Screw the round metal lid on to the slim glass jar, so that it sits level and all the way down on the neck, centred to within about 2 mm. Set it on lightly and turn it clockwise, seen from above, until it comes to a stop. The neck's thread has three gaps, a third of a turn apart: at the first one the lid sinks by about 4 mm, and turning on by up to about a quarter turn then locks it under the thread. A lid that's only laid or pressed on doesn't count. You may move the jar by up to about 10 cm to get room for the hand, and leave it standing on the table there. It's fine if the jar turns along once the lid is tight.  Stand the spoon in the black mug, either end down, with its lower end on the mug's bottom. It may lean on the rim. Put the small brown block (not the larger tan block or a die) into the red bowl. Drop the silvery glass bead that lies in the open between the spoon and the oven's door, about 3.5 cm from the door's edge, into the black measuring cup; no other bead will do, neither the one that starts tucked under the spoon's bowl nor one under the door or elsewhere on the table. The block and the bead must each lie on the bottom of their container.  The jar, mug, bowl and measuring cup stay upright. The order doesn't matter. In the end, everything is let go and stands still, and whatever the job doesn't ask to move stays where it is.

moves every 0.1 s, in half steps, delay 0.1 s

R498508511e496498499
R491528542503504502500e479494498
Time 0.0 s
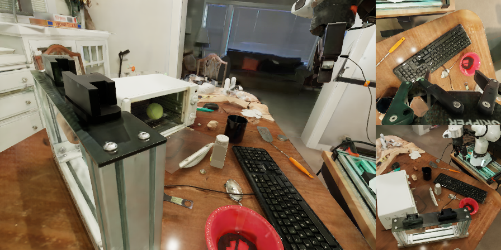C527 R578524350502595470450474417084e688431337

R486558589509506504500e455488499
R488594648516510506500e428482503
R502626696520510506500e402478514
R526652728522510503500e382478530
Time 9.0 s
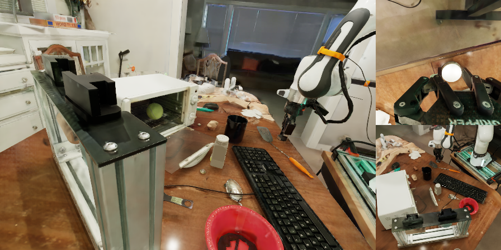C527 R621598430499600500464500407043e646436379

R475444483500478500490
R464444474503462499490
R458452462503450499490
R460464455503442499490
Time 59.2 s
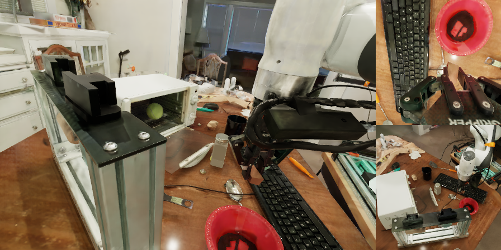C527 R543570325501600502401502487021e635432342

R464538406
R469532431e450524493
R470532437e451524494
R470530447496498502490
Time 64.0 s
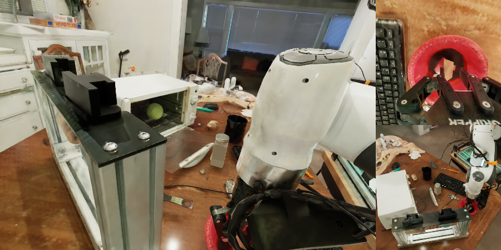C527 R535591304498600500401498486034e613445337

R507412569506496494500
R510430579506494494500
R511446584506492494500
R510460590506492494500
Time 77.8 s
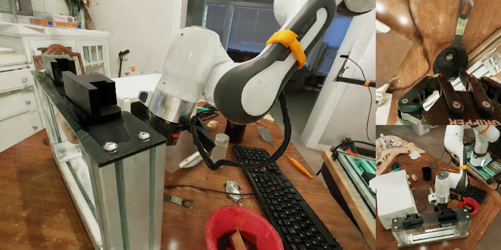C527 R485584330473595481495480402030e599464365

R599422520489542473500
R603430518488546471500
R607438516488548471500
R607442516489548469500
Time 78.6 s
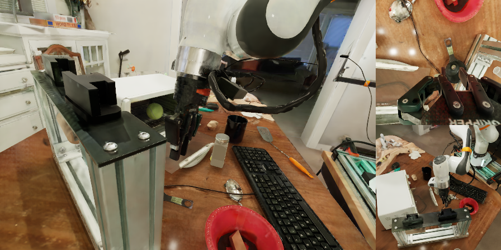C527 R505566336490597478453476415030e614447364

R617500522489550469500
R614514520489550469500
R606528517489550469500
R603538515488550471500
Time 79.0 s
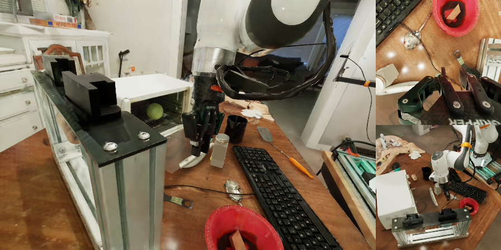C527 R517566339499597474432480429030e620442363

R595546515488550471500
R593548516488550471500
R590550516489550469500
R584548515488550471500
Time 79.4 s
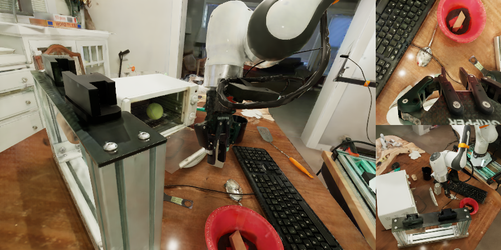C527 R529574342506595468416487447030e621442365

R564534509491538477500
R554536502492532480500
R548534496492530483500
R545536494493528486500
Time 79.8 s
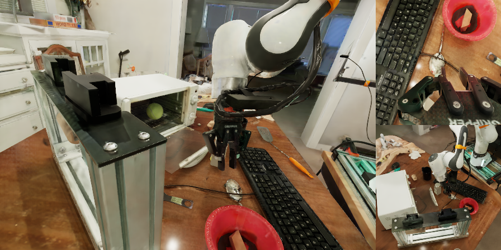C527 R536580344510593464408495462030e621443367

R538528494493524488500
R527526492496518492500
R518524491498514496500
R515524488498512499500
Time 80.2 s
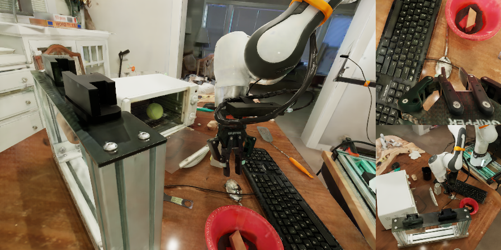C527 R541584343513591461405500468030e620444368

R512524489500510500500
R511524488500510500500
R512524486500510500500
R510524485500510500500
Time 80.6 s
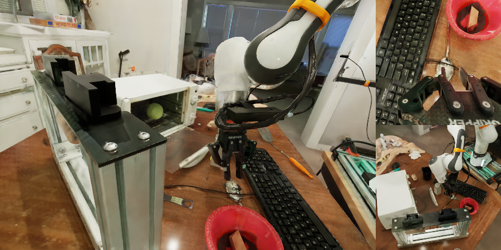C527 R541586343513591460405500469030e619445369

R511520488500510500500
R508514491500508500500
R507508493502508501500
R506506494502508501500e502494489
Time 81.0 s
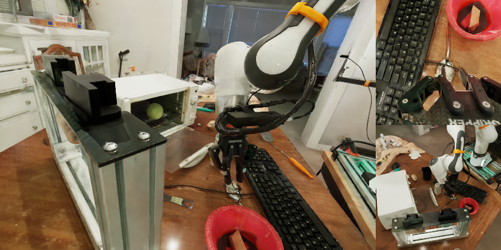C527 R542589342513590459405500470030e618446370

R506504494502508501500
R508504496502508501500
R508502496502506501500
R508500498
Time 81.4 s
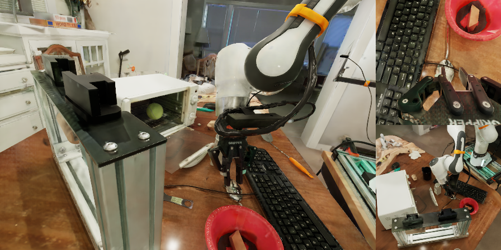C527 R542589341512591459404500471030e617446369

R506496502
R505494503
R503492502
R502494501
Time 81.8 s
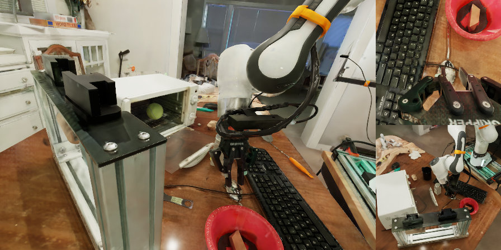C527 R542590341511591459404500473030e618446369

hold
hold
hold
hold
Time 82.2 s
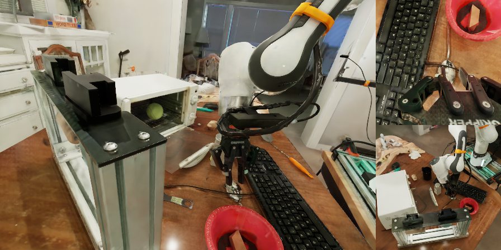C527 R543589341511591460404500473030e619445368

hold
R503482488
R507462476
R511474462
R519492450
R522518452
R518536459
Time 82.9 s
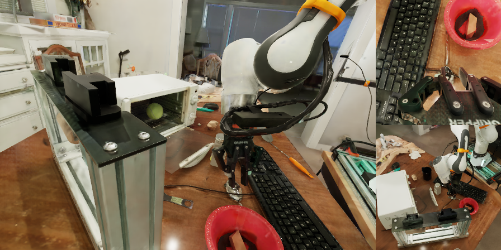C527 R544587336511591460404499473030e620443366

R511546469
R505552474
R500552478
R497552479
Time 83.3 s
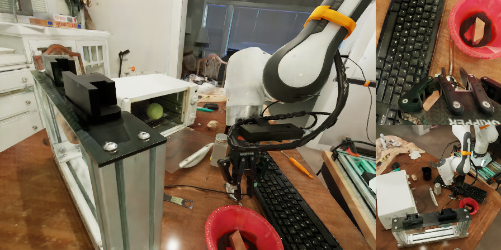C527 R547592332511591461404500473030e618444365

R494538487
R492526490
R491516496
R489510498
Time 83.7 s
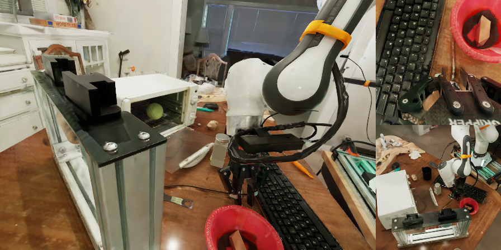C527 R548596330511591460404500473030e615447366

R489508498500498500471
R489508498500498500471
R489508498500498500474
R491508499500498500483
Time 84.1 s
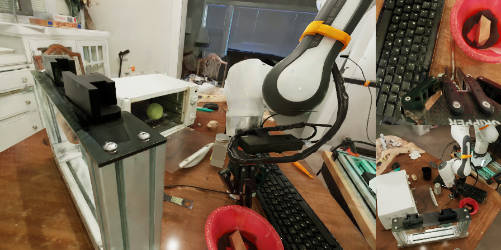C527 R547596330511591460404500473013e614447366

R493506500500498500493
R497506501
R500506500
R500506500
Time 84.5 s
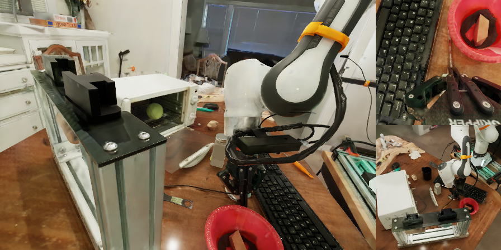C527 R546597330511591460404500472003e614448367

R502506501
R503506499
R503506499
R503506499
R512492501492496497498
R522480500484494494498
R529468495477490492498
R536458493471488490498
R530448484465490491498
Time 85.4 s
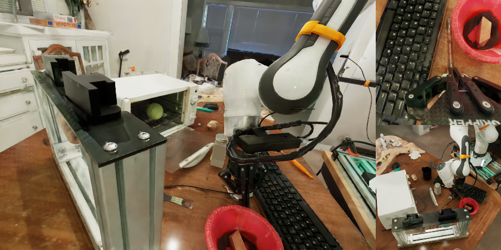C527 R548596330515589457405501470003e614448368

R527442474462490492498
R523442465462492492498
R520442458462492492498
R517444453462496492498
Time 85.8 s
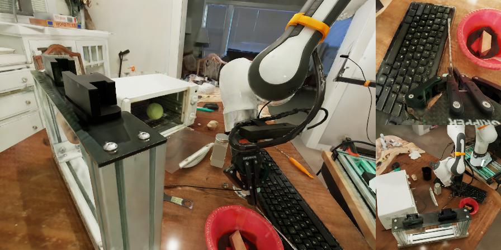C527 R552591328521582447406502467003e616448372

R514444449462498492498
R511446447464502493498
R509448446464506496498
R505452446466510497498
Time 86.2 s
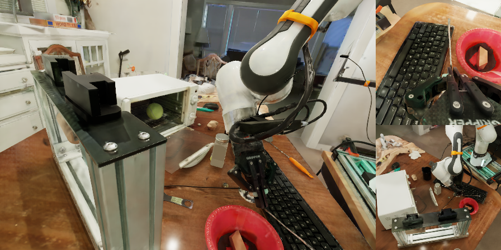C527 R554587322525573436406503466003e616450375

R503452445471514497498
R506438451477510499498
R512422457483506501498
R516408472489502502498
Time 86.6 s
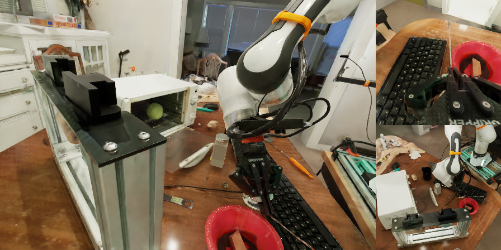C527 R553583315522565428404502472003e616450377

R519398486493500503498
R521416497
R523438501
R526458500
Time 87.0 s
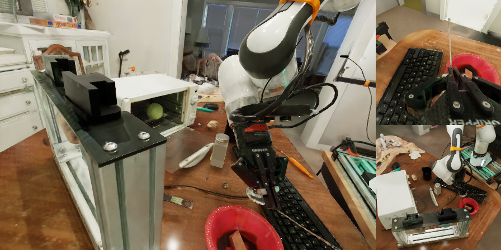C527 R552574313522563426404500472003e620447375

R526470498
R524474497
R517478499
R511482502
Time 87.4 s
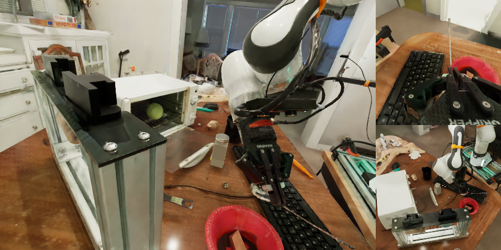C527 R554571312522562425404501473003e622444373

R506488502
R502494501
hold
hold
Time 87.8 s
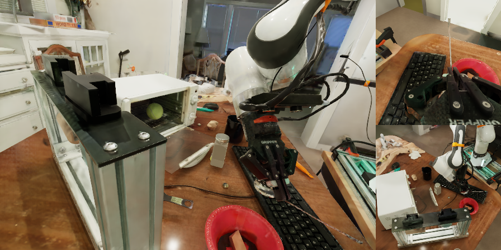C527 R555569313521563425404500473003e624442371

R497502498
R497504498
R497504498
R497504498
R497504498
R497504498
R497502498
R496502499
R496502499
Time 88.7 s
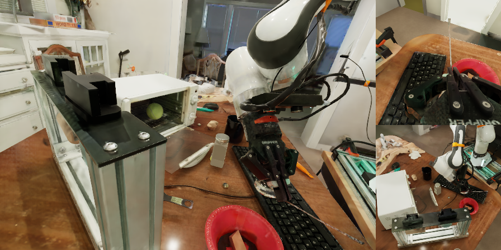C527 R556569312522563425404500472003e624442371

R494500501
R494500501
R494500501
R496500502
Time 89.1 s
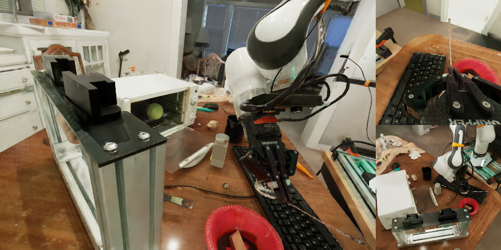C527 R555569312522562425404500472003e624442372

hold
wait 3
R499504504e497502501
R503506514505500496498e498500499
R507512529513498492498e499498494
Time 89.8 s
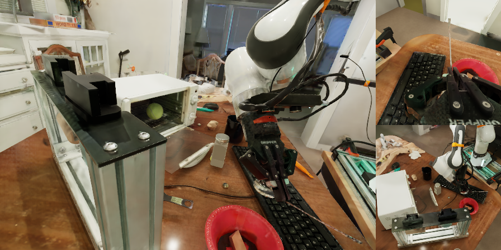C527 R555569313521562425404500473003e624442372

R514518548523498484498e499496487
R520520568534498477498e499492480
R525518586543500471498e503488471
R529512605553502468498e507482464
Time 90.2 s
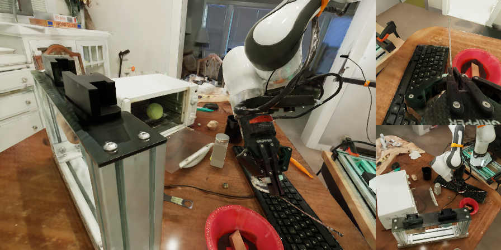C527 R556573320524568430404508474003e624443371

R531504626561504466498e514476457
R531494645571508465498e519472453
R528480660577512467498e524470449
R527466674583518469498e527470448
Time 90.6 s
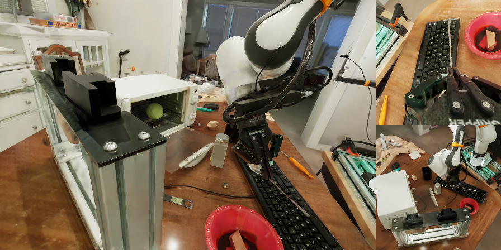C527 R559576339534580450406529481003e624441368

R524450684587522474498e530470451
R522436692591526479498e534470453
R518420694593530483498e536472457
R516404693594532488498e536472459
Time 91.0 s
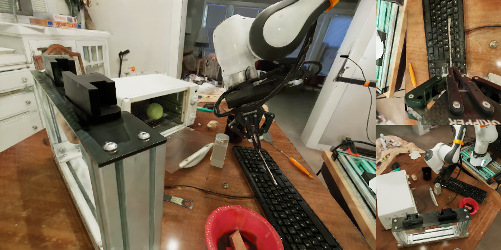C527 R561572368542589482410543507003e627438363

R513392686593534494498e537474462
R513384676589534499498e537476467
R513378662584532503498e537478469
R513376648579532507498e535480475
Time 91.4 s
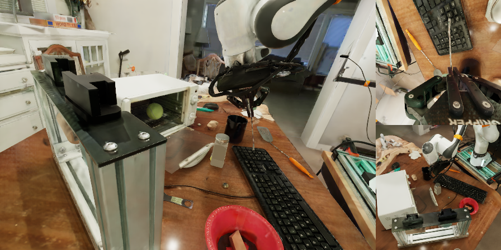C527 R562558397544588516415535540003e631435359

R512380630573530510498e533484479
R513388611564526511498e531486482
R511402591554522509498e526488486
R511420567542516509498e520490487
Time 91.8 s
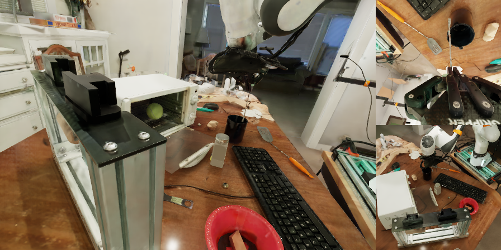C527 R564542418544581539421513560003e636433356

R507444543530512505498e514494490
R505464522519506503498e510496492
R503478509514504500498
R502484504510502499498
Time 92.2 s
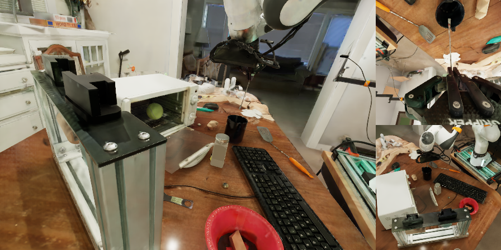C527 R564535425543577547425503566003e637432356

R503486502508500498498
R503486502508500498498
R503486502508500498498
R503488502
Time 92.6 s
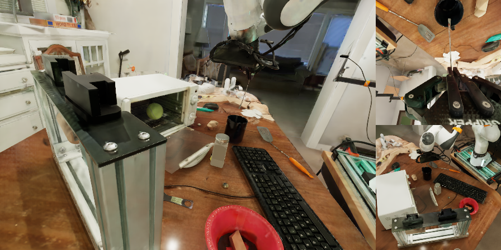C527 R564535425544576548425501566003e637432355

R503490499
R502494501
hold
hold
